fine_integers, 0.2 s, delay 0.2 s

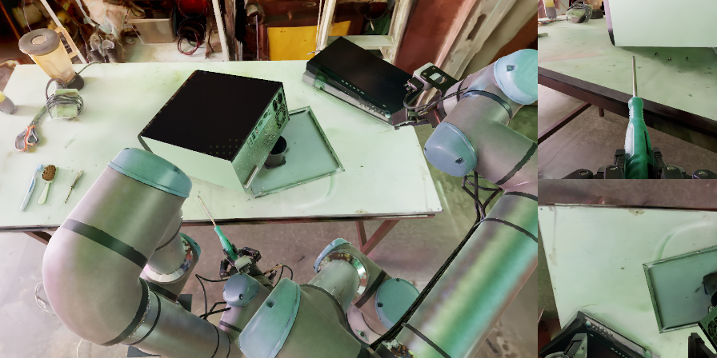R 373 -357 411, 47 3 -88, -3 100 2, 87. L 204 111 14, 74 45 -50, 51 -86 -1, 25. Camera -107 9 995, 50 -2 -86, -3 -100 1
37307,-35681,41139,-281,26557,404,8708,20384,11058,1360,-24190,-6657,-13913,2546

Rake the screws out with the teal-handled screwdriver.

37307,-35682,41140,-281,26557,404,8709,22398,9949,2173,-25365,-5877,-13345,5
